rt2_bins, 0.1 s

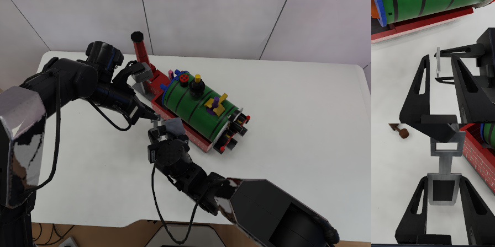R 378 97 112, 76 51 -41, 42 -86 -29, 35. L 410 108 163, 4 -65 -75, -76 -51 40, 26. Camera 146 11 729, 39 1 -92, 4 -100 0

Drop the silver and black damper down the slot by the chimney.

0 128 128 128 128 128 128 255 128 127 126 128 128 128 191
